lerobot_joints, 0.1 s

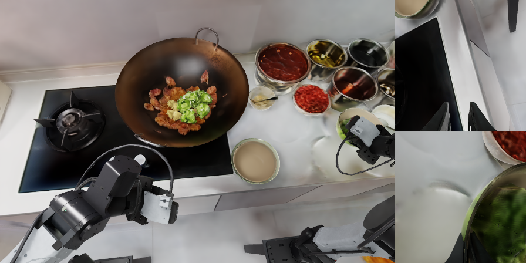R joints -50 94 70 -48 -30 -92, 294 -525 123, 55 12 -82, 64 -70 33, 5. L joints -44 63 56 -49 17 63, 172 79 182, 19 -58 -79, -89 24 -39, 18. Camera 45 3 783, 45 -5 -89, -11 -99 0
{"right_j1.pos": -49.7, "right_j2.pos": 93.8, "right_j3.pos": 70.3, "right_j4.pos": -48.3, "right_j5.pos": -30.1, "right_j6.pos": -92.1, "right_grip.pos": 5, "left_j1.pos": -43.7, "left_j2.pos": 63.2, "left_j3.pos": 56.3, "left_j4.pos": -48.9, "left_j5.pos": 16.7, "left_j6.pos": 62.9, "left_grip.pos": 19}

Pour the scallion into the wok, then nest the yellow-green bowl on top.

{"right_j1.pos": -49.7, "right_j2.pos": 94.5, "right_j3.pos": 70.2, "right_j4.pos": -48.2, "right_j5.pos": -30.2, "right_j6.pos": -92.4, "right_grip.pos": 0, "left_j1.pos": -43.7, "left_j2.pos": 63.2, "left_j3.pos": 56.3, "left_j4.pos": -48.9, "left_j5.pos": 16.7, "left_j6.pos": 62.9, "left_grip.pos": 19}
